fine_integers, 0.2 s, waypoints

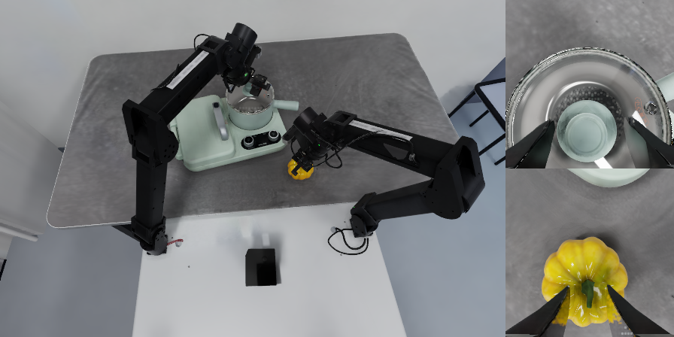R 201 -156 74, 19 14 -97, 68 -74 3, 28. L 423 -8 180, 40 -30 -87, -59 -81 1, 55. Camera -195 21 816, 46 -2 -89, -8 -100 -2
20102,-15625,7374,-28515,-11158,-3601,2753,42315,-805,18016,27427,-8950,7302,5536

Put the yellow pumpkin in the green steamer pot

20206,-15652,7243,-28501,-11122,-3674,0,42462,-790,18074,27452,-8900,7418,1337
